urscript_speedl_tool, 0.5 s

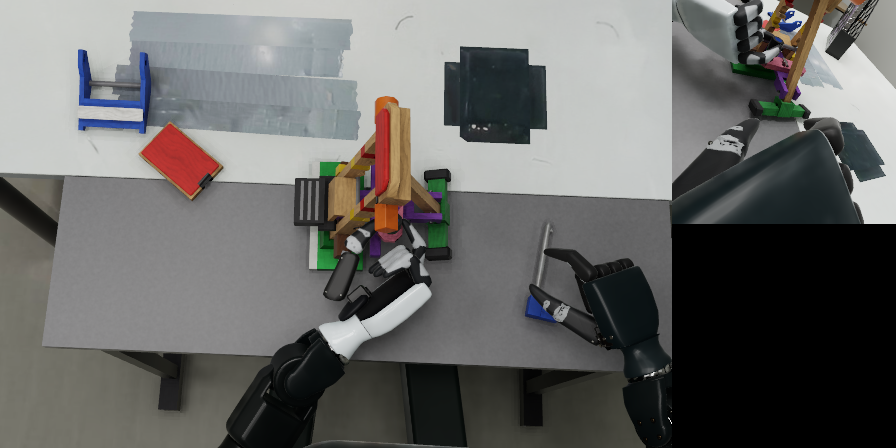R 254 1016 221, -79 35 51, 32 -47 82, 39, tips -10 64 197, -4 120 196, -15 81 136, -37 91 130, -58 103 126. L 72 1030 285, 4 0 100, 100 -3 -4, 21, tips 18 62 194, 27 137 187, 33 95 136, 54 101 128, 77 112 122. Camera 1140, 0 96 26, 100 0 0

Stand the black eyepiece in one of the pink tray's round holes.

speedl(in_tool([0.000, 0.000, 0.000, 0.00, 0.00, 0.00]), a=5) # right
rq_move(132) # right
set_thumb([0.000, 0.000, 0.000]) # right
set_index([0.000, 0.000, 0.000]) # right
set_middle([0.000, 0.000, 0.000]) # right
set_ring([0.000, 0.000, 0.000]) # right
set_little([0.000, 0.000, 0.000]) # right
speedl(in_tool([-0.011, -0.002, 0.001, -0.01, -0.01, 0.02]), a=5) # left
rq_move(255) # left
set_thumb([0.000, 0.000, 0.000]) # left
set_index([0.000, 0.000, 0.000]) # left
set_middle([0.000, 0.000, 0.000]) # left
set_ring([0.000, 0.000, 0.000]) # left
set_little([0.000, 0.000, 0.000]) # left
